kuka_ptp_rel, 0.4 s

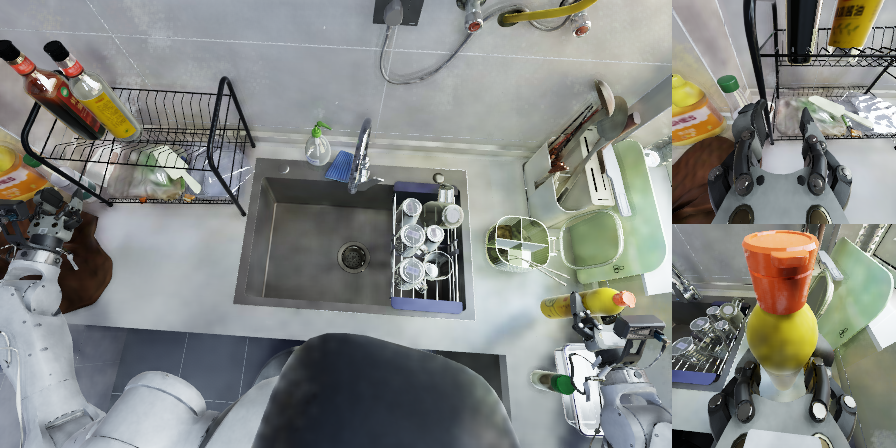R joints -128 -39 132 -109 -30 -25 9, 420 -456 197, 93 29 -21, 30 -95 0, 55. L joints 118 -55 -146 -84 40 -33 -4, 312 727 210, 96 26 -9, 26 -97 0, 43. Camera 185 38 931, 31 9 -95, 28 -96 0

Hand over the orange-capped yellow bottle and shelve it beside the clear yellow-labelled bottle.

R: PTP_REL {A1 -0.69, A2 -0.11, A3 0.31, A4 -2.77, A5 0.54, A6 0.37, A7 1.31}
R: GRIP(14.8)
L: PTP_REL {A1 1.69, A2 -0.68, A3 -0.32, A4 -2.59, A5 -0.70, A6 -2.29, A7 -0.45}
L: GRIP(87.9)
